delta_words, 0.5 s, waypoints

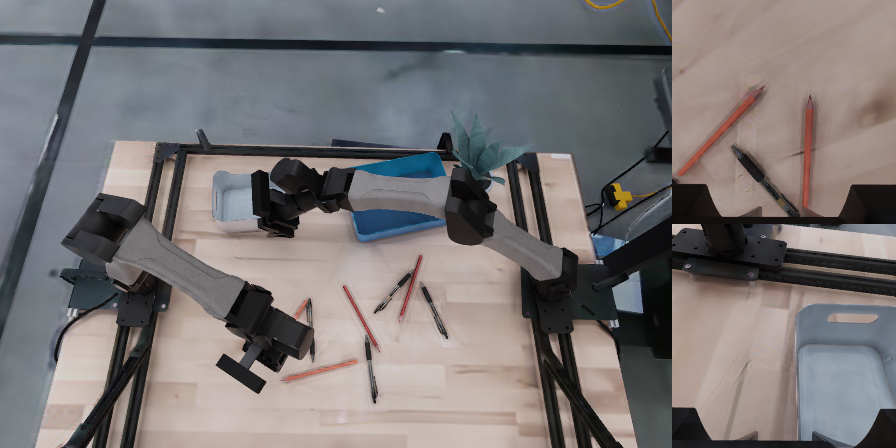R -127 976 445, -75 66 -6, -11 -3 99, 47. L -66 964 204, 14 99 -6, -84 15 52, 35. Camera 1031, 2 91 42, 100 -3 0

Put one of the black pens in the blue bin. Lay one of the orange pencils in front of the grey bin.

R right 91 up 81 near 50 tipaway 11 ccw 15 tipright 11 close 6 L open 1
